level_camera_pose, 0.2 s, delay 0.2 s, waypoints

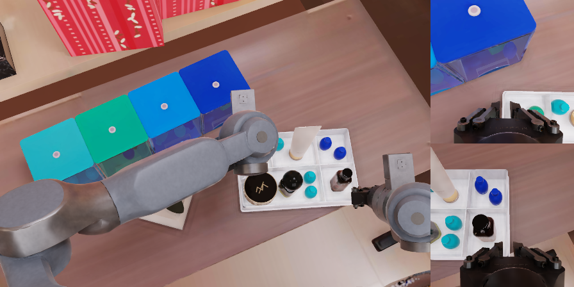R 311 1016 281, -3 93 37, 100 0 6, 17. L 50 1014 388, -1 95 32, 100 -1 6, 17. Camera 1044, 0 93 36, 100 0 0
R578754320497593537600500506017 L513754347499595532600499506017

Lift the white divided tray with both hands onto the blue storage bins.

R578754321497593538600500507000 L512754347498595532600500506000
